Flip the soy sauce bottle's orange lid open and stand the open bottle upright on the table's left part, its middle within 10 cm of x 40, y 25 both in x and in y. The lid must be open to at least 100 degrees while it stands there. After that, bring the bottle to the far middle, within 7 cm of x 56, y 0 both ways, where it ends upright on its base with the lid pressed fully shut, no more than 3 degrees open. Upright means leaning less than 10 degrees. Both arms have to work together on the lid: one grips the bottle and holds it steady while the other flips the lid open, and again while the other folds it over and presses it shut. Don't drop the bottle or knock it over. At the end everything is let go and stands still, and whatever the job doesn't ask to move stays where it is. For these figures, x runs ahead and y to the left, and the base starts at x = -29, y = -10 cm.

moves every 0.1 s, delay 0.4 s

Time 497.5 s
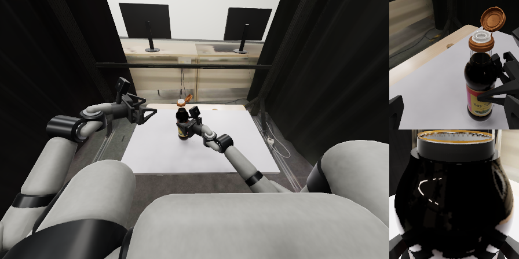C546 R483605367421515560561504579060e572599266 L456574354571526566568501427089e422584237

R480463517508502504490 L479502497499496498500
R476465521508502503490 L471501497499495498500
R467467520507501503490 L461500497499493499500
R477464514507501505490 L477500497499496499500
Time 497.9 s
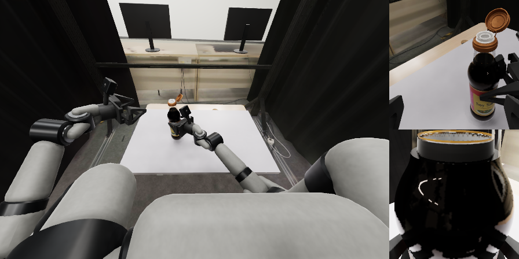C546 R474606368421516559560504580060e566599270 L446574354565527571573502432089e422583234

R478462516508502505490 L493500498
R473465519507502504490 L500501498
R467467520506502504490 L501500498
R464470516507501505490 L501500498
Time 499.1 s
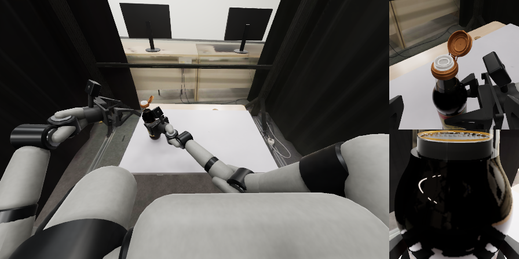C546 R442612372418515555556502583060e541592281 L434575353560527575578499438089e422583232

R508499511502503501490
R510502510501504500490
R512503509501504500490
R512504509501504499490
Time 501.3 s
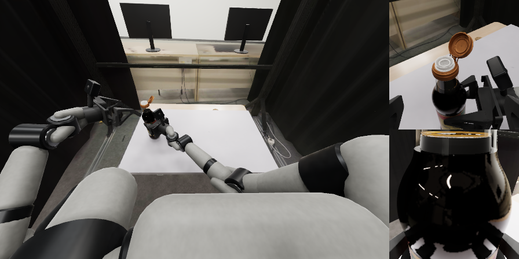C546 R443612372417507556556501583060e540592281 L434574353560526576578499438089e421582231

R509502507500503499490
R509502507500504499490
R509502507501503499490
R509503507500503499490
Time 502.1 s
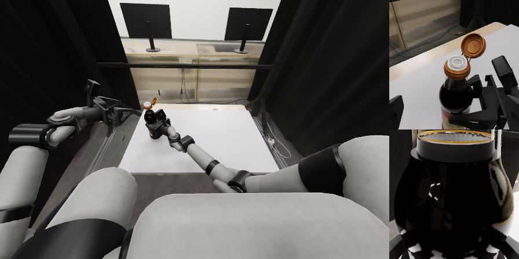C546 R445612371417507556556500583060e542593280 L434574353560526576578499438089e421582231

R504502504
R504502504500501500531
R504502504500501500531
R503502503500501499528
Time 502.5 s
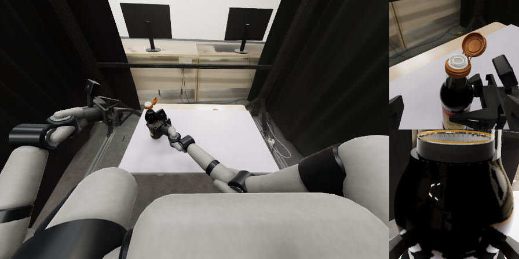C546 R445612372418507557557500582060e542593280 L434574353560526576578499438089e421582231

R497497498501500500508
R495494497
R496493499
R497495499
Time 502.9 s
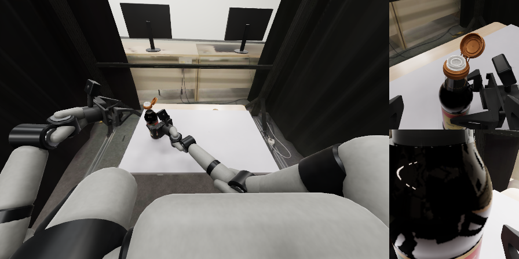C546 R448614373419508558559500581085e542593280 L434574353560526576578499438089e421582231

R497496499
R498497499
R498497499
R498498499
R498499499
R499498500
R499498499
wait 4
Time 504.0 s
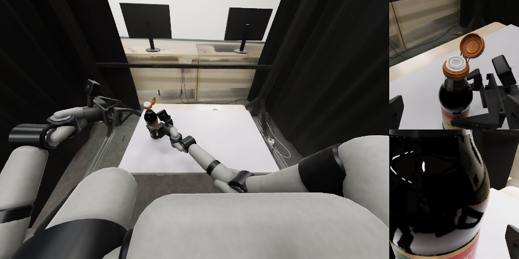C546 R448614373419508559559500581089e543593280 L434574353560526576579499438089e421582231

R496500500
R492499500
R493497501500500500460
R497496501500500500460
R500498501500500500460
R501499502500500500460
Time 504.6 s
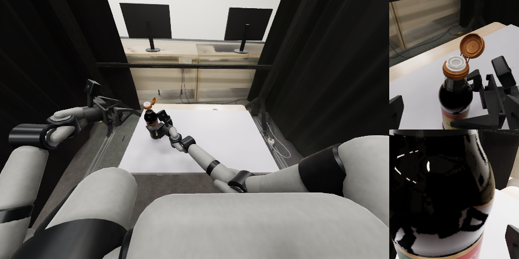C546 R446614373419509558558500581089e542593280 L434574353560526576578499438089e421582231

R501499502500500500460
R501500501500500500460
R501492501
R501485501
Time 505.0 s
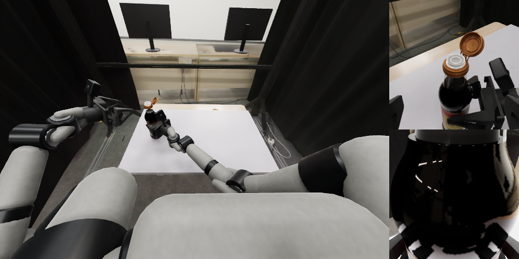C546 R445614372419509558558500582061e541593280 L434574353560526576578499438089e421582231

R501469501
R500455501
R498455503503501502490
R505451512505501504490
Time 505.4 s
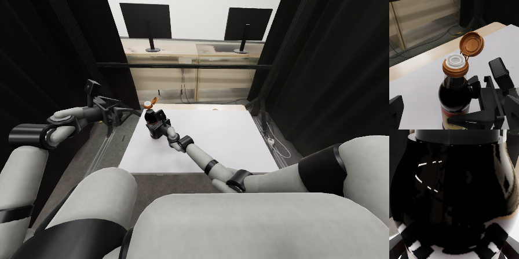C546 R445614373419511558558501581060e542593280 L434574353560526576579499438089e421582231

R515452519505501505490
R521456521505501504490
R526465524505504503490
R525471523505505503490
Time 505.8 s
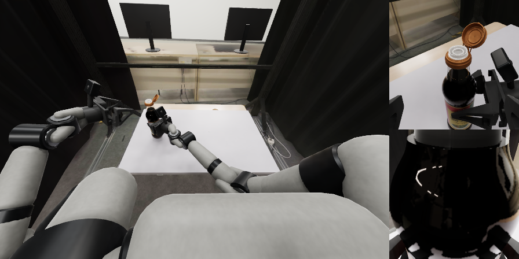C546 R447610372420516558559502581060e545594279 L434574353560526576579499438089e421582231

R523474522505505503490 Le496494498
R525473524505506503490 L512500509499500501500e493491506
R525471524505506504490 L524501517
R524469524505506504490 L534500521498502502500
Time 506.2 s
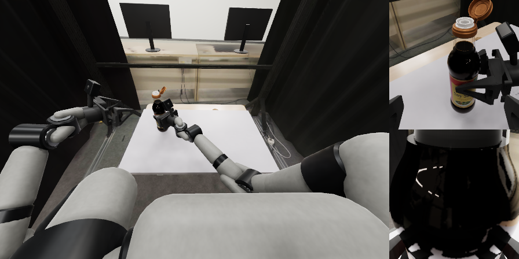C546 R458604380423515562563501577060e549593281 L434574353560526576579499438089e420581232

R514469517506504504490 L522496513
R515469518506504503490 L519494513499501502500
R519470521506505503490 L525497517499500502500
R527471527505507503490 L535499520498502502500
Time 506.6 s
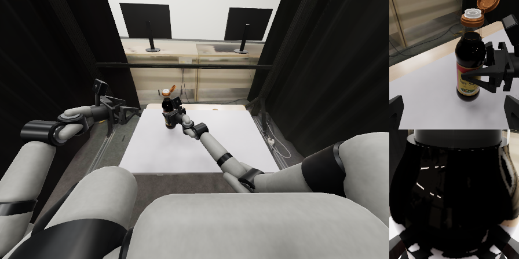C546 R469605388429515569570502572060e551593282 L441576358559528575579499438089e418579235

R518473519505504503490 L521494513
R515474517505504503490 L519493514500500502500
R519474520506505503490 L524497518499499503500
R525472525506506503490 L532499520497501503500
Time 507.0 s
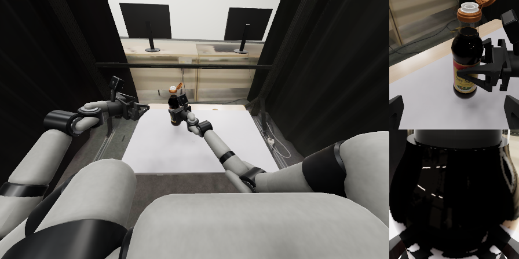C546 R475604394433515572573501568060e552593282 L448577363559531574578499438089e416576241

R516469520506504503490 L516493514
R513468519506504503490 L515492516
R517470521506505503490 L522498519499499502500
R524471526506506503490 L532499521498501502500e508490532
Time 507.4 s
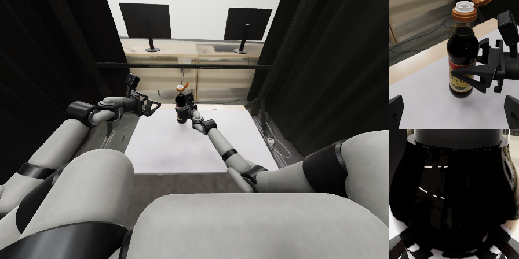C546 R484605400438516577578501563060e553592284 L459577369560534572578498437089e415573250

R516469520506504502490 L517490516e505491521
R510475517507502502490 L516490517501500503500
R510483517507500503490 L523497519
R517491520505501503490 L534497521498501502500
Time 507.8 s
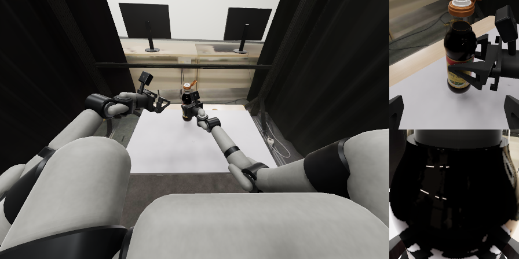C546 R493606406443516581582501557060e553590286 L468578375559538571577498436089e416570259

R512485516505501501490 L520493514
R498482510507499502490 L519491516
R490482507508498503490 L523497519500500502500
R489489506506498503490 L532499519498501502500
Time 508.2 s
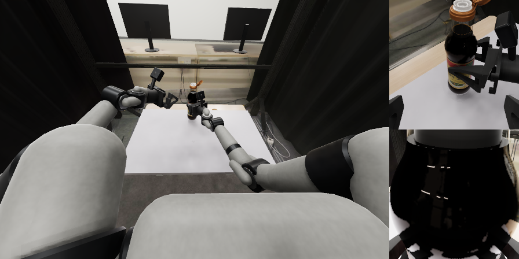C546 R501609412447515583584502554060e553588288 L477578382559541570577499436089e420568268

R492490505505499502490 L522494514
R495492502503499501490 L516493513
R497494500 L514499511499500502500
R498496499 L516501509
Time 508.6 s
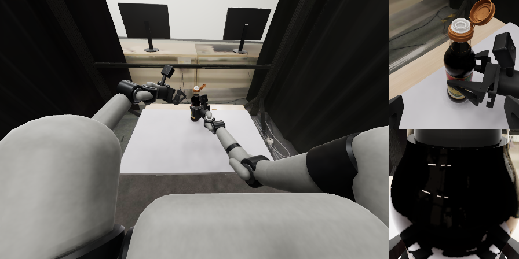C546 R504614414448512584585501552060e552586291 L487578389558544568576499435089e427568278

R498497499 L514496508
R498497499 L510496508
R498497499 L508500506500500502500
R498498499 L508500505
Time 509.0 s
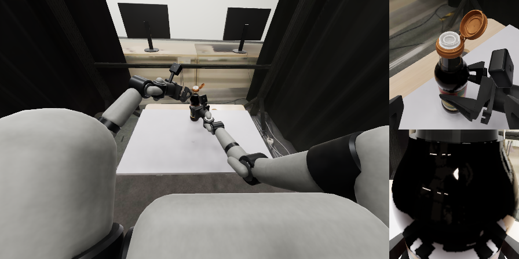C546 R504614414448511585585500553060e551585292 L493578394558545567576499435089e432567284

R499498499 L507498505
R499498499 L507498504500500501500
R499498499 L507500504
R499498499 L504500503
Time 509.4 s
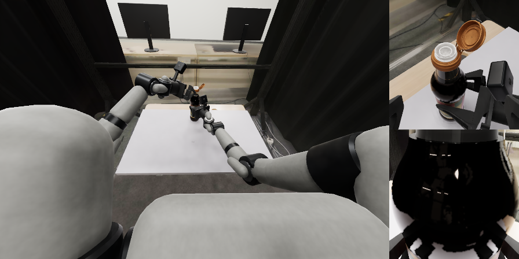C546 R504614414448510585585500552060e551585291 L496577396558546567576500435089e435566287

R499498499 L502499501
R499497499
R499497500
hold
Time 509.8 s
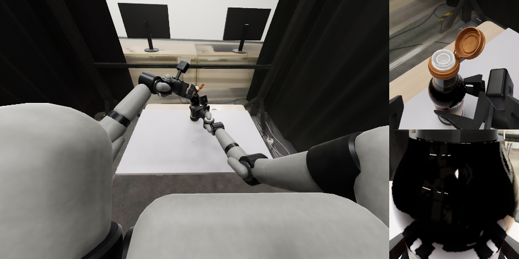C546 R504614414448509585585500553060e551585291 L499577398558546567576500435089e437566289

hold
R499498500
hold
R499498500
R499498500
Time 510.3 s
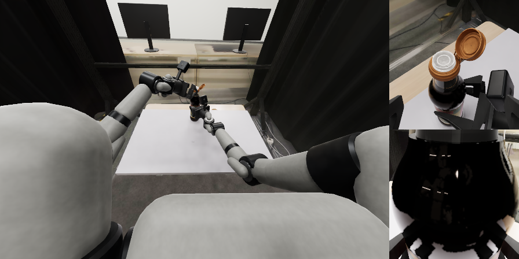C546 R504614414447509585585500553060e551585291 L499577398558546567576500435089e438565290

R499498500
hold
L510501511
L521503522
L526501522499501499500
L528496522
L527495525
L525498522
L519496516
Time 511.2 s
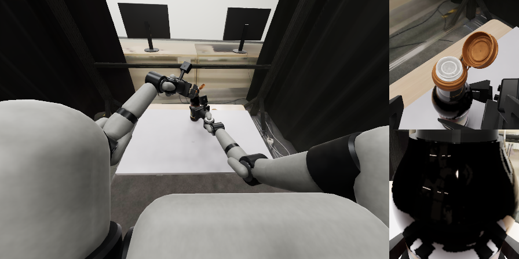C546 R504614414447509584585500553060e551585291 L503580404556548567577500436089e444563294

L508496515
L495494512
L486492509
L479490509
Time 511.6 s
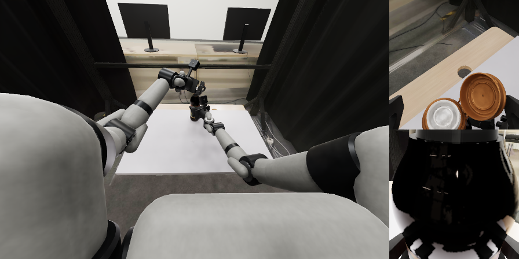C546 R504614414447509584585500553060e551585291 L511580413556548567577500436089e453560300

L474492509
L474497508
L476498507
L481503506
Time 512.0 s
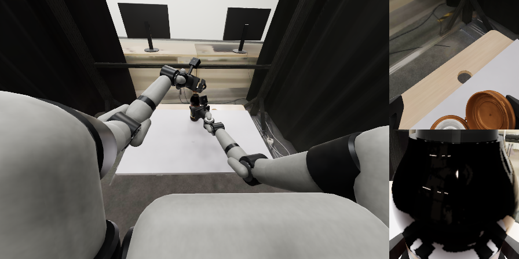C546 R504614414447509584585500553060e551585291 L510579416558548566576500435089e455557302

L485506505
L491508503
L494508501
L494510500
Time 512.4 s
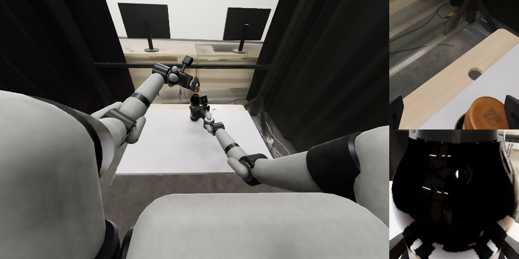C546 R504614414447509584585500553060e551585291 L501578419557548567576500435089e453554302

L495513500
L495513499
L494516499
L494517499
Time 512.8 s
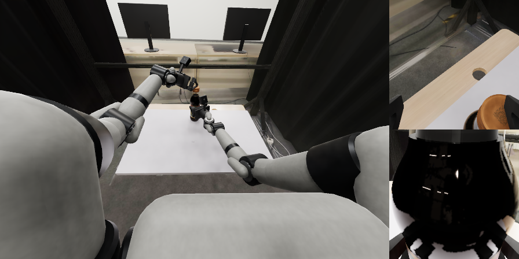C546 R504614414447509584585500553060e551585291 L499579420558546567576501435089e453554302

L494520499
L494520498497499500500
L494520497497498500500
L494520497497499501500
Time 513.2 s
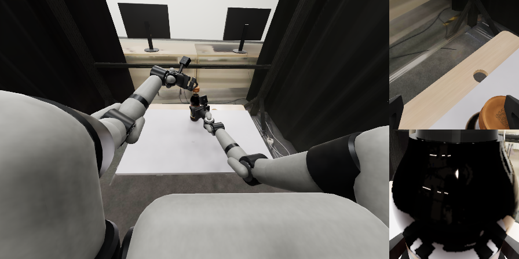C546 R504614414447509584585500553060e551585291 L499579421558545568575501434089e453555302

L493520497496499501500
L493520496496499501500
L493520496496499501500
L493520496496499501500
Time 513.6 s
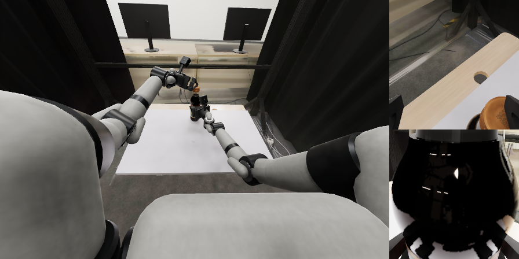C546 R504614414447509585585500553060e551585291 L500579421558544568575502434089e453555302

L493520496496498501500
L493513497496498501500
L493506497496499501500
R500500500500500500531 L492497495497499500500
R501500500500500500531 L490488494
R501498500500500500528 L486491489
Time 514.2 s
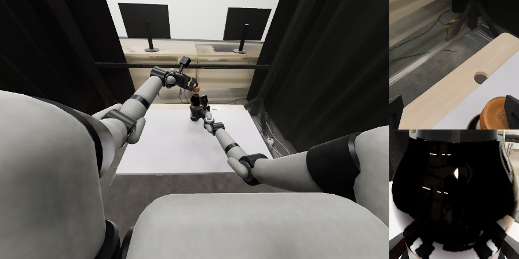C546 R504614414447509585585500553060e551585291 L500579421558544568576502434089e453555302

R501500500500500500508 L486493486
L479498478
L473502473
R506500492 L472502473
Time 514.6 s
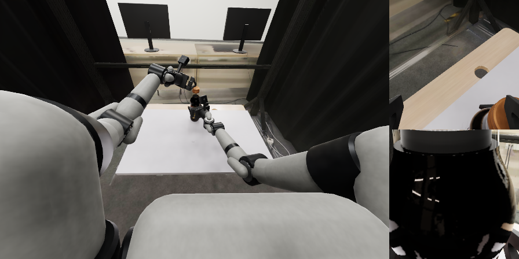C546 R504613414447508584585500553089e550585291 L496576418557547568576501435089e449555300

R512499483 L473500477
R521500471 L481498484
R530508464498502498500 L486499489
R528510464498502498500 L493500495
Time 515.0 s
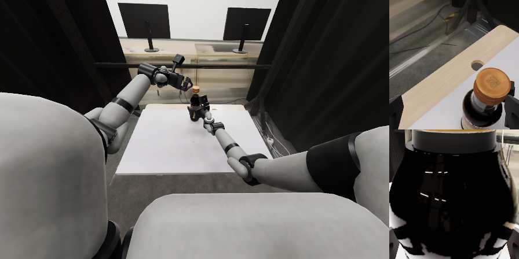C546 R503612414447508584584500554089e552586290 L491575410557547567576501435089e441558295

R524508468 L497499498
R517504477 L499499500
R511502485 L499498500
R505503493 L499498500
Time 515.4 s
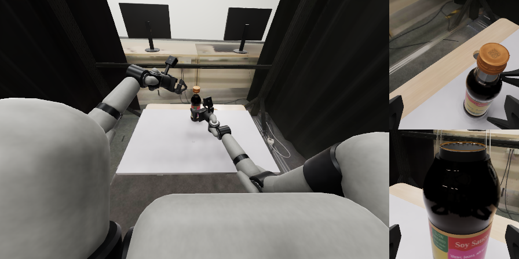C546 R509610403446507584584500554089e560595279 L485575404557547567576501435089e434559289

R502501497 L499498499
R502501499
R502501499
R502501499
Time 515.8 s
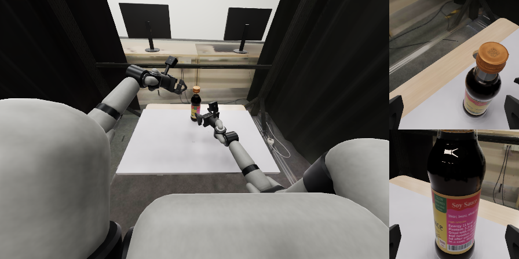C546 R515611395446508584584499554089e567599271 L485575404557547567576501435089e434559289

R502501499
hold
hold
hold
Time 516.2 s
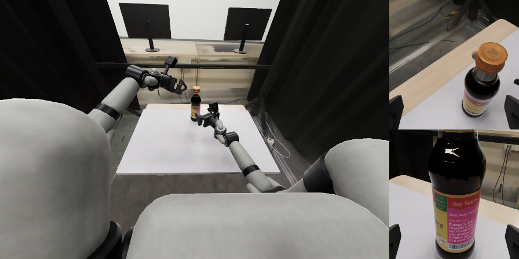C546 R515611395446508584584499554089e567599270 L485575404557547567576500435089e433560289

hold
hold
hold
hold
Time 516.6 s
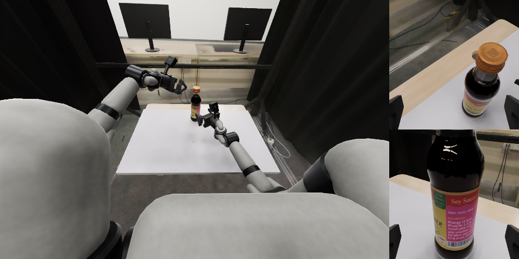C546 R516611395447508584585499553089e567600270 L484575404557547567576500435089e433560289

hold
hold
hold
hold
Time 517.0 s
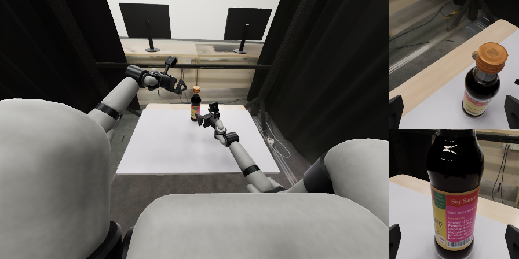C546 R516611395447508584585499553089e567600270 L484575404557547567576500435089e433560289

hold
hold
hold
hold
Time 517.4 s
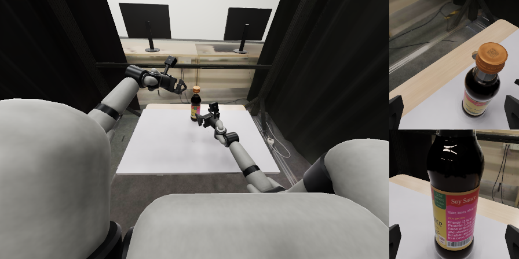C546 R516611395447508584585499553089e567600270 L484575404557547567576500435089e433560289

done
